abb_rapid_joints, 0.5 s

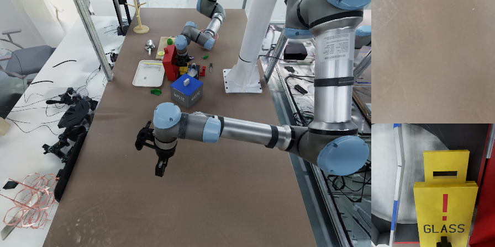R joints 28 -41 82 -119 100 -22, 431 -161 46, -5 -48 -87, 100 -10 0, 9. L joints -92 -84 -104 -90 -133 7, 475 804 275, 11 5 -99, -21 -97 -7, 87. Camera 377 1125 1005, 2 -58 -81, -100 -3 0
T_ROB_R: MoveAbsJ [28.0,-40.5,81.9,-118.9,99.6,-22.3], vmax, fine, tool0;
T_ROB_R: g_MoveTo 8.5;
T_ROB_L: MoveAbsJ [-91.6,-84.5,-104.3,-89.7,-133.2,7.3], vmax, fine, tool0;
T_ROB_L: g_MoveTo 87.0;

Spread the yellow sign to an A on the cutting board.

T_ROB_R: MoveAbsJ [27.0,-41.4,86.9,-122.9,99.5,-21.4], vmax, fine, tool0;
T_ROB_R: g_MoveTo 0.1;
T_ROB_L: g_MoveTo 87.1;
